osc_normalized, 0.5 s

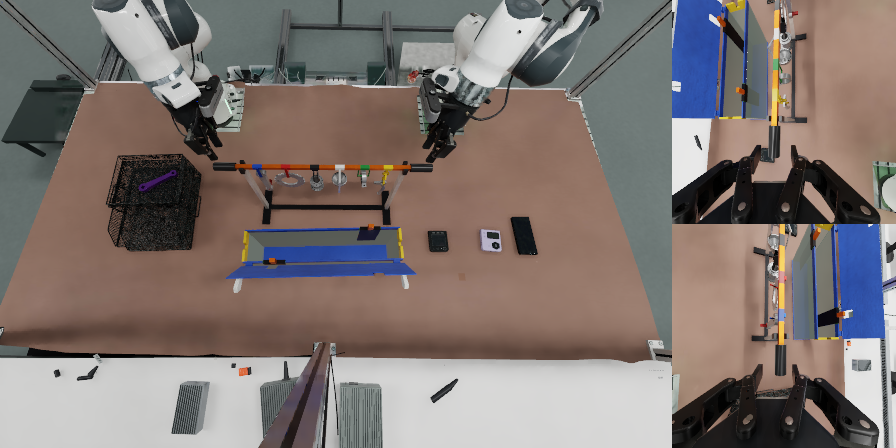R 435 -316 385, 26 18 -95, 96 0 27, 52. L 432 289 382, 23 -19 -95, -97 -1 -23, 51. Camera 868 27 1050, -31 0 -95, -1 100 0

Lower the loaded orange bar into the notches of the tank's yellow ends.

[0.002, 0.001, 0.000, 0.005, -0.003, -0.002, -0.17, 0.003, 0.000, 0.000, 0.007, 0.003, -0.006, -0.18]
